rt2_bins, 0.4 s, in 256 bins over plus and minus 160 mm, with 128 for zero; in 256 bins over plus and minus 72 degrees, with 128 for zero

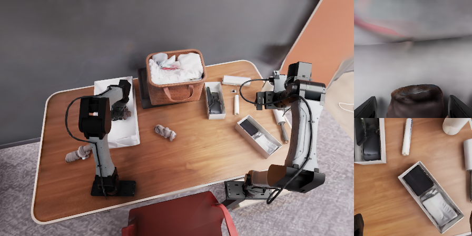R 275 -347 306, 46 3 -89, 1 -100 -2, 98. L 392 377 30, 6 51 -86, 99 11 13, 67. Camera -183 7 956, 51 2 -86, 1 -100 -1

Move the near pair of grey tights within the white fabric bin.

0 128 128 128 128 128 128 0 128 128 128 128 128 128 190
